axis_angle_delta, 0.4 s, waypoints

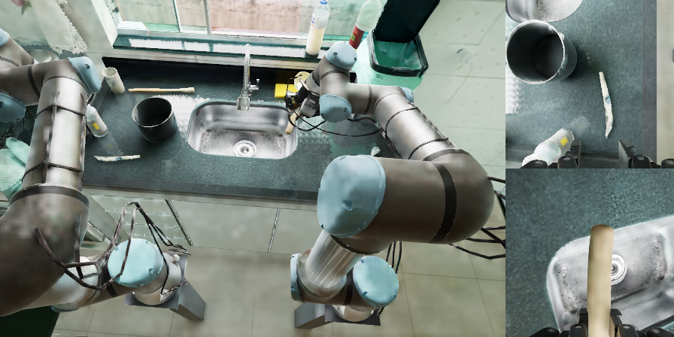R 536 -101 195, 18 27 -95, 23 92 31, 22. L 391 566 303, 24 0 -97, -97 1 -24, 40. Camera -167 6 968, 52 2 -85, 7 -100 2

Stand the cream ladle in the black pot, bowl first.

right position: -0.5 14.2 11.7; rotation: 0.57 0.41 -0.71 15.2; gripper: 0.0
left position: 0.0 0.0 0.0; gripper: 4.0
